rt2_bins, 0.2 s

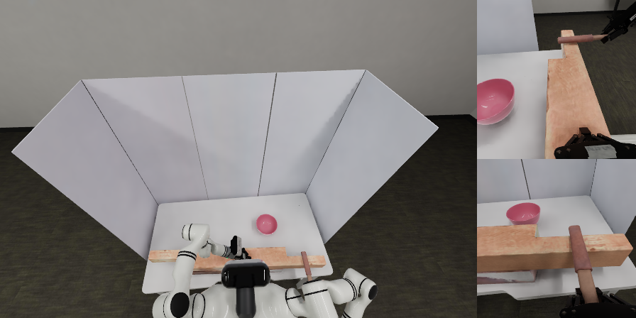R 103 -379 160, 67 -2 -74, -3 -100 -1, 24. L 253 -53 157, -2 -71 -70, -100 2 0, 0. Camera -77 34 1421, 66 -4 -75, -5 -100 1

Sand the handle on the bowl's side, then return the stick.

0 128 121 128 127 128 128 255 128 128 128 128 128 128 255
